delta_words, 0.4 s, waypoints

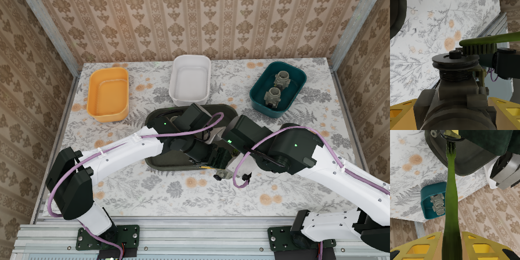R 123 665 355, -2 77 64, -82 -37 43, 16. L 44 780 327, 69 69 -22, 61 -71 -35, 59. Camera 956, -4 86 50, 100 5 0

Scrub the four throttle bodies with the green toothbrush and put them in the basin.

R left 20 down 22 away 10 tipnear 1 tipright 2 close 16 L down 1 tipaway 1 close 41
